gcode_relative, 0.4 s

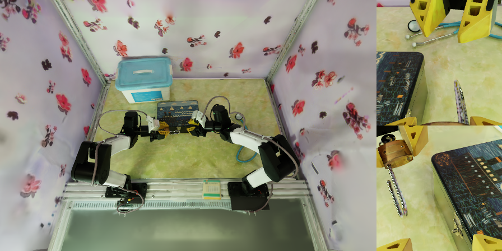R 288 -14 156, 23 90 -38, 97 -24 3, 34. L 272 100 149, 17 -97 -19, -99 -16 -6, 29. Camera -165 -3 950, 50 -1 -87, -1 -100 0

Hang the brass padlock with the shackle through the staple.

T1 G91 G1 X0.2 Y4.0 Z-2.6 A0.0 B0.3 C7.9 S34.6
T2 G91 G1 X1.9 Y-10.5 Z-1.5 A-1.5 B0.5 C-2.0 S19.3
